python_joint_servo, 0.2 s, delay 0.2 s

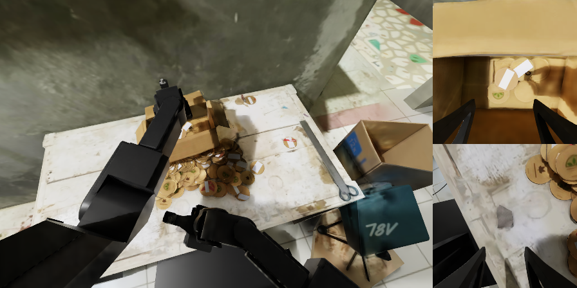R joints 6 4 46 -94 3 30 62, 283 87 78, 9 39 -91, 97 -22 0, 46. L joints 29 0 -19 61 10 36 -71, 641 167 126, 29 11 -95, 34 -94 -1, 70. Torso joints 40. Base. Camera 218 23 688, 49 -1 -87, -1 -100 1
right.servo_j([0.099, 0.070, 0.811, -1.634, 0.056, 0.530, 1.089])
right.gripper.move(0.046)
left.servo_j([0.508, -0.007, -0.335, 1.065, 0.173, 0.637, -1.232])
left.gripper.move(0.070)
torso.move(0.040)
base.move(0.000, 0.000, 0.000)

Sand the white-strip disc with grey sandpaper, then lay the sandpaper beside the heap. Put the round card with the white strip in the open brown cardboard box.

right.gripper.move(0.047)
left.servo_j([0.488, -0.026, -0.370, 1.222, 0.128, 0.672, -1.344])
left.gripper.move(0.071)
